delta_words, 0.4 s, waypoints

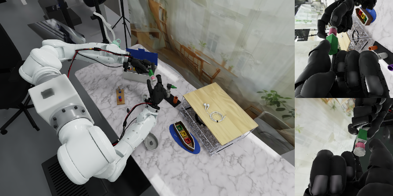R 33 652 622, -46 -53 71, -87 41 -26, 35, tips -3 -121 194, 16 -156 193, 11 -119 114, 15 -111 103, 21 -115 96. L 16 639 669, 58 -7 -81, 66 63 41, 16, tips -22 142 199, -17 156 197, -11 118 119, -7 114 105, 2 117 92. Camera 964, 0 80 60, 100 0 0

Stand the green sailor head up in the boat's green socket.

R left 2 up 2 away 3 tipaway 0 close 4t500500500r500500500 L right 0 tipaway 0 close 16t500500500i500500500l500500500
